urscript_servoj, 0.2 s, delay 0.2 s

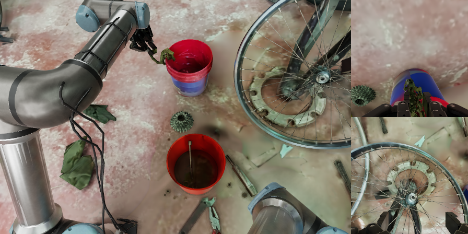R joints 44 -127 110 -95 -71 -40, 373 -377 432, 48 -2 -88, 3 100 -1, 88. L joints 80 -53 66 -102 -120 103, 719 184 192, -10 -48 -87, 93 -36 9, 25. Camera 5 15 882, 49 8 -87, 2 -100 -8
servoj([0.7733, -2.2117, 1.9165, -1.6571, -1.2347, -0.7029]) # right
rq_move(0) # right
servoj([1.3921, -0.9329, 1.1582, -1.7763, -2.0867, 1.7971]) # left
rq_move(183) # left

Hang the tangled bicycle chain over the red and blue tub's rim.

servoj([1.3889, -0.9310, 1.1712, -1.7917, -2.0869, 1.7940]) # left
rq_move(254) # left
